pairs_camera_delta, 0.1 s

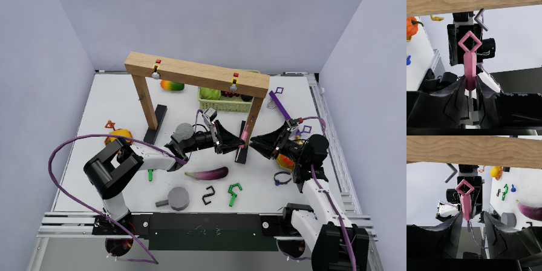R 174 19 828, -83 -48 30, 5 47 88, 36. L 125 23 815, 98 -22 1, -9 -45 -89, 18. Camera 944, 1 -51 -86

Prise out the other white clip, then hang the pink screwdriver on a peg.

R: grip=-1 | L: position x=+0 y=+4 z=+9 rotation rx=-1.5 ry=-1.2 rz=+0.7 grip=-15
